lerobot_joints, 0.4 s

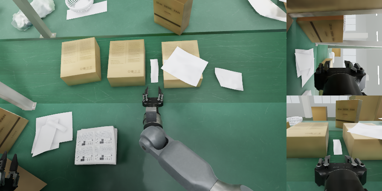R joints -54 52 -27 99 49 -2 47, 550 -164 27, 91 0 -40, 0 -100 0, 50. L joints 153 -69 -36 -126 -120 -15 45, 210 346 181, 98 17 -10, 10 2 99, 49. Camera 152 -200 872, 39 9 -92, 3 -100 -9
{"right_j1.pos": -53.9, "right_j2.pos": 52.1, "right_j3.pos": -26.6, "right_j4.pos": 98.9, "right_j5.pos": 49.5, "right_j6.pos": -2.2, "right_j7.pos": 47.0, "right_grip.pos": 49, "left_j1.pos": 152.6, "left_j2.pos": -69.3, "left_j3.pos": -36.2, "left_j4.pos": -126.2, "left_j5.pos": -119.8, "left_j6.pos": -15.3, "left_j7.pos": 44.7, "left_grip.pos": 48}

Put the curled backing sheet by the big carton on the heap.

{"right_j1.pos": -51.2, "right_j2.pos": 54.4, "right_j3.pos": -25.7, "right_j4.pos": 94.1, "right_j5.pos": 50.1, "right_j6.pos": -2.8, "right_j7.pos": 44.6, "right_grip.pos": 50, "left_j1.pos": 152.6, "left_j2.pos": -69.3, "left_j3.pos": -36.2, "left_j4.pos": -126.2, "left_j5.pos": -119.8, "left_j6.pos": -15.3, "left_j7.pos": 44.7, "left_grip.pos": 49}
